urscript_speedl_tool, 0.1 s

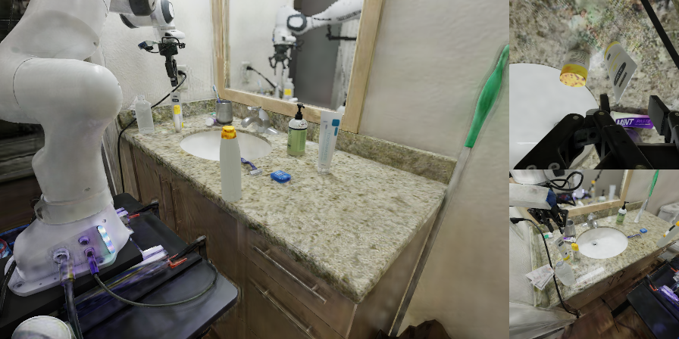R -351 176 1216, 7 100 2, -12 -1 99, 43. Camera 379, 1 44 90, 100 -2 0

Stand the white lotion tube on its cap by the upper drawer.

speedl(in_tool([0.003, 0.006, 0.003, 0.06, 0.04, 0.68]), a=5)
rq_move(128)
